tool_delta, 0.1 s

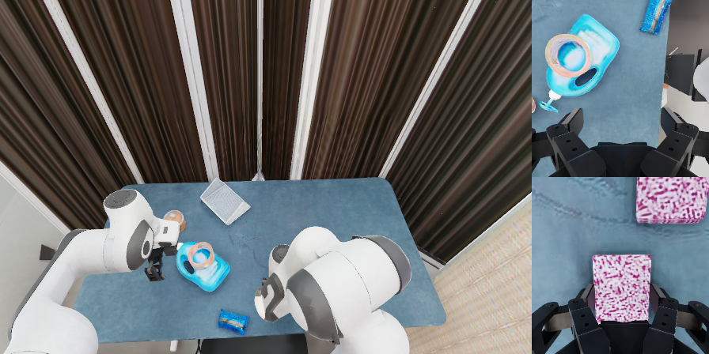R 40 1098 355, 0 100 0, 100 0 -7, 60. L -328 816 348, 1 100 -4, 6 -4 -100, 85. Camera 1115, -1 76 65, 100 1 0

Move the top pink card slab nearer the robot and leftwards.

R500500500500500500525
